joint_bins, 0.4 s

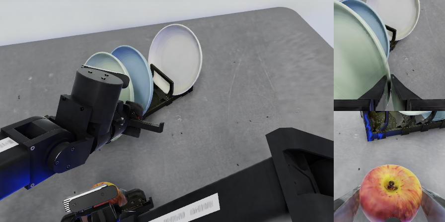R joints 78 116 70 -19 50 57, 222 86 59, 80 10 -59, 14 -99 2, 70. L joints -46 88 63 -12 -13 -9, 339 1 187, 69 -42 -59, -52 -86 1, 5. Camera -35 19 617, 63 -15 -76, -24 -97 0

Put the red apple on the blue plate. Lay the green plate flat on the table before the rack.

128 128 128 129 128 128 162 122 127 134 121 123 125 0
